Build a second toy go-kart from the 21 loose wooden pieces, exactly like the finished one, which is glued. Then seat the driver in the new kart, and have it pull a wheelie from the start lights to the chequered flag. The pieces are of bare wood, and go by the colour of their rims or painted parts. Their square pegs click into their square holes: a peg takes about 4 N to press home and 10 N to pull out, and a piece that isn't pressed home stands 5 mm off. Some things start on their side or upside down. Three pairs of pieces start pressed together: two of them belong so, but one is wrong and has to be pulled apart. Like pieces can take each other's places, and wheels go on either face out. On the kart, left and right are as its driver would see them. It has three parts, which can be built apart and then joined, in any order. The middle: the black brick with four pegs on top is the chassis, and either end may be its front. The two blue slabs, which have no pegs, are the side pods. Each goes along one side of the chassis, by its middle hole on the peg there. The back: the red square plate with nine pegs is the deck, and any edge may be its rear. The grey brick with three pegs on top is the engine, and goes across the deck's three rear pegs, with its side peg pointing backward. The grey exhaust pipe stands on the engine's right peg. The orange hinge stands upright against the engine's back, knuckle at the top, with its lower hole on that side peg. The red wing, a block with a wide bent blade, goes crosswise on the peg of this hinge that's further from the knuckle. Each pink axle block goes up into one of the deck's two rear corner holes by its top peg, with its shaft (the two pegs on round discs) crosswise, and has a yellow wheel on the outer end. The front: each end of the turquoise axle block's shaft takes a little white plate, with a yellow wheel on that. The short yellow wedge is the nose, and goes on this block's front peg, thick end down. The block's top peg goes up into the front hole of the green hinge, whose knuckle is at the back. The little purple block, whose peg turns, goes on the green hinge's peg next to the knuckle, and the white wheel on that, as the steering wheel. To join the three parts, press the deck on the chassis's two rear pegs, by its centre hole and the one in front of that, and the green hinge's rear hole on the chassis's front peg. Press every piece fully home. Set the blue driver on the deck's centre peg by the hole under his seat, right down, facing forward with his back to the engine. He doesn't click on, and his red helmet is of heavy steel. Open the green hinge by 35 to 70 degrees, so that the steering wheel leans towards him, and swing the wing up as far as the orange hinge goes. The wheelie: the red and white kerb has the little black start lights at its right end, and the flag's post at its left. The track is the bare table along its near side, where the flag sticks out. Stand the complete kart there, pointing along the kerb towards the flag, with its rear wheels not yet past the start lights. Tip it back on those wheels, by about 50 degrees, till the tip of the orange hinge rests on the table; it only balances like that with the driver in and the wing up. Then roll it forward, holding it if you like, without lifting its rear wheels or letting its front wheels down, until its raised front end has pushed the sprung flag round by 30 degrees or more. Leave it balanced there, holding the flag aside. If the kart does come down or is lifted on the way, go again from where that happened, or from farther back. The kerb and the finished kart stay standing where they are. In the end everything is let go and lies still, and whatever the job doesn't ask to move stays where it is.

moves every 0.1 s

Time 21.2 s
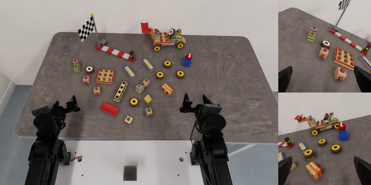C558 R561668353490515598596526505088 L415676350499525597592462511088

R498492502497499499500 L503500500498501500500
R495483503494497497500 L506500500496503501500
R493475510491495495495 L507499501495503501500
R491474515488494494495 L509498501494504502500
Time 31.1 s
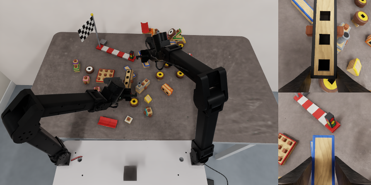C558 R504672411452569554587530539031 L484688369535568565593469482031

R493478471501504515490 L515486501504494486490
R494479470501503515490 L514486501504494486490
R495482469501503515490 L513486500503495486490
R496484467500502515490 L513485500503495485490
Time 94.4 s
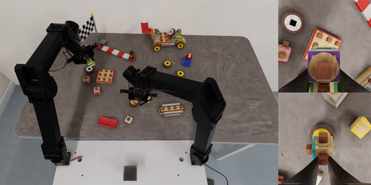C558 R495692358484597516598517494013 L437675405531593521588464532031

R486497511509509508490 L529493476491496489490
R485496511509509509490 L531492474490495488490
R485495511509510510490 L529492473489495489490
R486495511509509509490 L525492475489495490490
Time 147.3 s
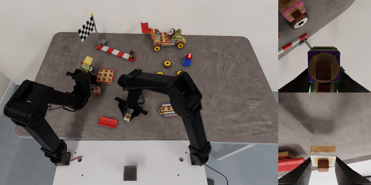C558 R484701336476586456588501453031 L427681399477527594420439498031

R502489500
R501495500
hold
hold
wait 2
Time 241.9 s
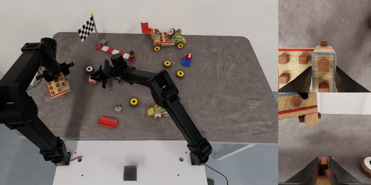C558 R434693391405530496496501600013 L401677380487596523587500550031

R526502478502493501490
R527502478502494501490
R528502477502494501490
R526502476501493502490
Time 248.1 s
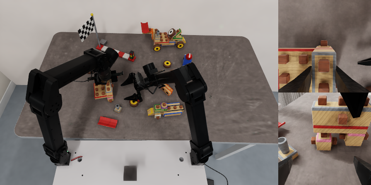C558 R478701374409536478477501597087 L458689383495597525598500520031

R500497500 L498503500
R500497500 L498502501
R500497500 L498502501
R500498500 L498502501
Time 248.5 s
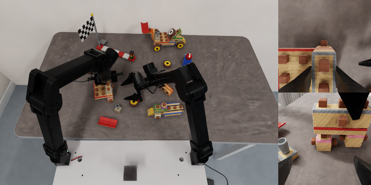C558 R478701374409536478477500597087 L457690383495597525598500520031

hold
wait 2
L499501501
L499502501
L499502501
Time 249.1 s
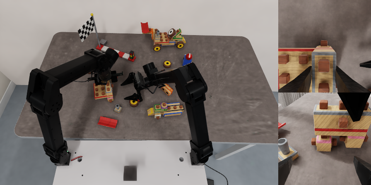C558 R478701374409536478477500597087 L457690383494597525598500521031

L499502501
hold
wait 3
L499501500
L498502500
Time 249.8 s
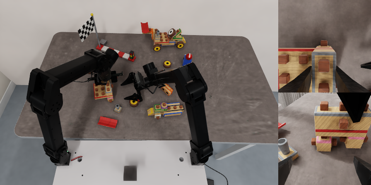C558 R478700374409536478477500597087 L457691383494597525598500521031

L499502501
L500501501499500500490
L501501501
L500502500
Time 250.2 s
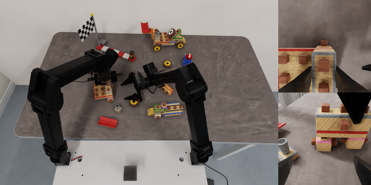C558 R478700374409536478477500597087 L457692383494597524598501521031

L500502499
L501503499499500501490
L501504499
L500504500
L500504500
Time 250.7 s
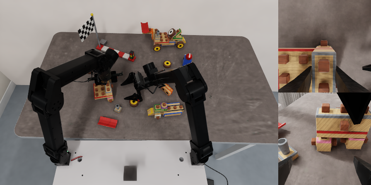C558 R478700374409536478477500597087 L457692384493597524598501521031

L500504500
L500504500
L500504500
L500504499
L500503499
L500502499
L500502499
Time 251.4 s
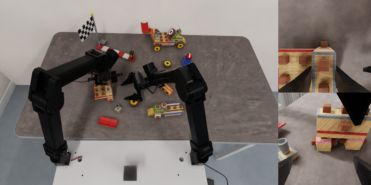C558 R478700374409536478477500597087 L457692384493597524598502521031

L500501498
hold
hold
hold
hold
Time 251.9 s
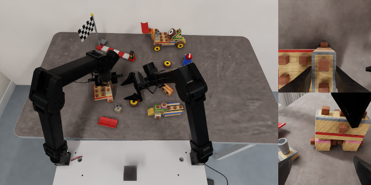C558 R478700374409536478477500597087 L456694383492597523598503521031

L500497501
L501497501
L501498499504500500490
L500499497508500502490
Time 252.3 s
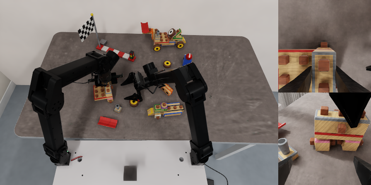C558 R478700374409536478477500597087 L456694382492596526598502521031

L499502497506500502490
L497507497501500502490
L497510496
L497511495497499502490
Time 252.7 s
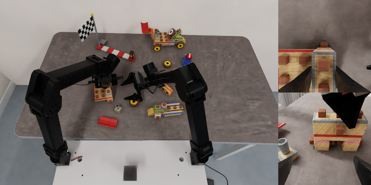C558 R478700374409536478477500597087 L457694382491595530598503521031

L497509496497499502490
L497509496
L498503499499500500490
L500497503501500499490
L500499502
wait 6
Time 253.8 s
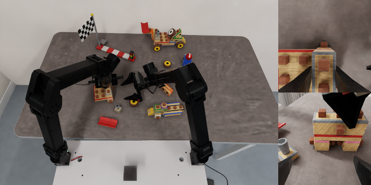C558 R478700374409536478477500597087 L457694382491595529598503521031

hold
hold
hold
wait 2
R506496504500503498500 L500496500
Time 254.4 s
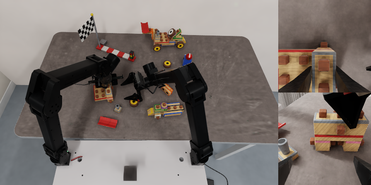C558 R478700374409536478477500597087 L457694382491595530598502521031

R513492509499506496500 L501493500
R523488514497511492500 L501490500
R529488516495514490500 L500488499
R520493510496510492500 L500490498
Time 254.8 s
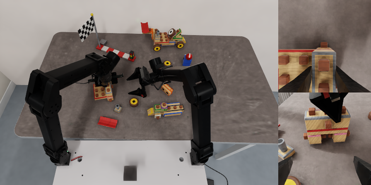C558 R486694379410542489489503599087 L457691383491595530598502521031

R522495508496511492500 L504492500500500498490
R528493508495513491500 L508492503501500497490
R526491510496512492500 L509493503501500497490
R527492508495513492500 L511495504501500496490
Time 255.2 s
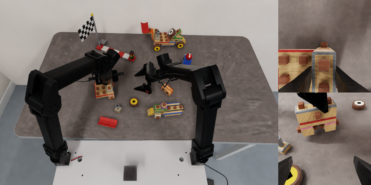C558 R495690383413550500504507600087 L459689384494595532598499521031

R531492505494514491500 L514497505500500494490
R528492506496513492500 L513498505500499495490
R529493504496513492500 L514498506501499494490
R532494501494514492500 L516498507502499493490
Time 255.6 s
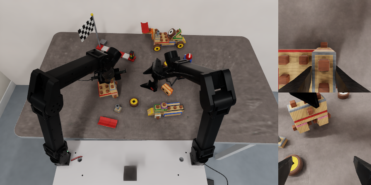C558 R506685384419558511521510597087 L463689386500595532597493522031

R528494501495512493500 L515498507501500493490
R529494499495513493500 L517498507501500493490
R533494496495515492500 L518498508501500493490
R529494498496513493500 L516498507502500494490
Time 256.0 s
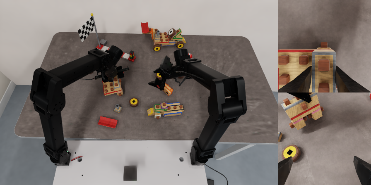C558 R517681384427565521537512592087 L468688389507594534596485522031

R530495497495513493500 L517498507502500493490
R533495493494515493500 L518498507501500492490
R529495494496513494500 L516498506501500493490
R529496492496513494500 L517498507501500493490
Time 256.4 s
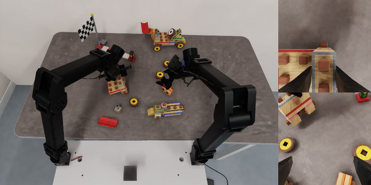C558 R528678382436571529553513584087 L473688392514593535595477521031

R533496489495515493500 L519498508502500493490
R529496491495513494500 L517498507501500493490
R528497489495513494500 L517497506501500493490
R531497485495515493500 L519497507501501492490
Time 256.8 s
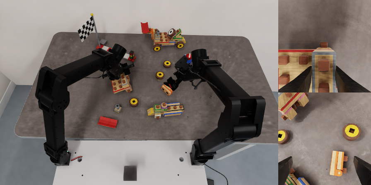C558 R537676379445576534565513575087 L478688394520591536593471521031

R527496487496513494500 L517498507502501493490
R527497486496514494500 L517498506502501493490
R531498482495516494500 L518499506501500492490
R527498484496514494500 L516499505501500493490
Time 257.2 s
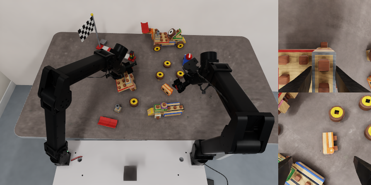C558 R549673372459582540579510560087 L483689396527588538591463520031

R526499482496513494500 L515501505501501494490
R528499478495515494500 L515503505501501494490
R525498482496514495500 L513503504501501495490
R524499480496514495500 L509504503501501496490
